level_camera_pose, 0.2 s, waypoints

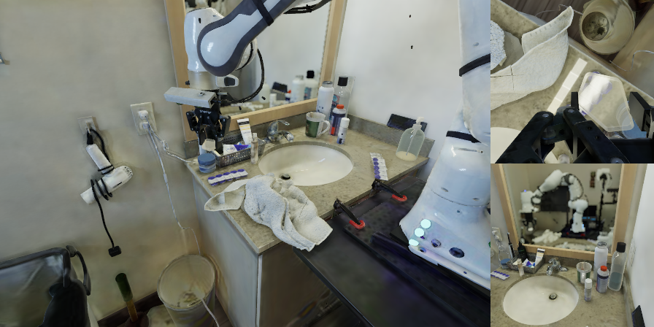R -110 319 662, -1 100 -2, -90 0 44, 54. Camera 498, 0 51 86, 100 0 0
R473580415499600498410500544054

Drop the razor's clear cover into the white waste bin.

R461583416500600500411501547014
